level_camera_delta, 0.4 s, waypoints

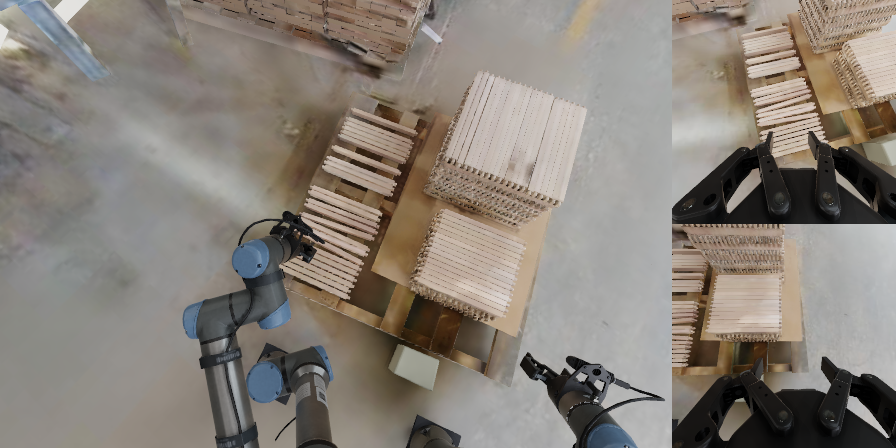R 535 930 -91, 20 89 40, 91 -3 -40, 88. L -98 962 246, 28 89 37, 79 0 -61, 55. Camera 1439, 0 96 29, 100 0 0

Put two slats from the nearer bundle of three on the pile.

L548586590499553503501
